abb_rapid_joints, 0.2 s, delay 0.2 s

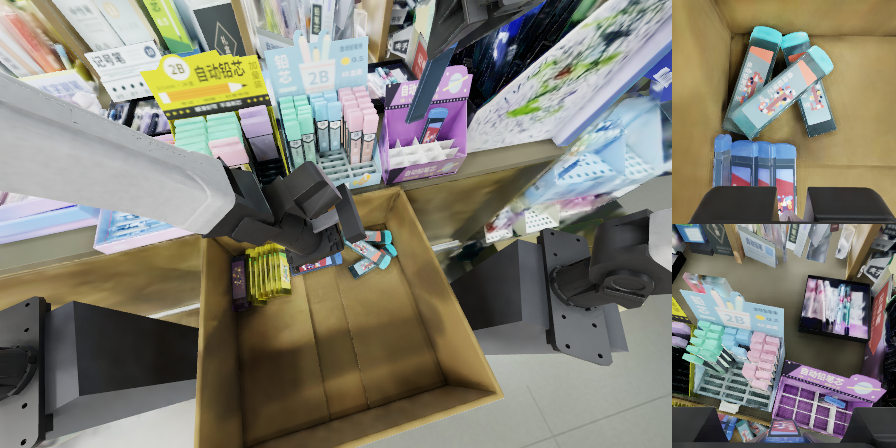R joints -16 77 84 -59 19 24, 236 -190 377, 63 22 -75, 32 -95 -1, 27. L joints -2 127 70 -8 7 12, 136 -5 47, 3 -44 -90, -99 -11 2, 0. Camera -42 -28 519, 48 -7 -88, -14 -99 0
T_ROB_R: MoveAbsJ [-16.0,77.1,83.5,-58.6,19.3,23.9], vmax, fine, tool0;
T_ROB_R: g_MoveTo 27.4;
T_ROB_L: MoveAbsJ [-1.8,127.1,70.1,-7.9,6.8,11.9], vmax, fine, tool0;
T_ROB_L: g_MoveTo 0.0;

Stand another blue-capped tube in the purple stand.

T_ROB_R: MoveAbsJ [-21.8,87.0,97.1,-67.5,24.2,30.9], vmax, fine, tool0;
T_ROB_R: g_MoveTo 16.8;
T_ROB_L: MoveAbsJ [-2.2,127.9,72.1,-8.4,5.9,11.6], vmax, fine, tool0;
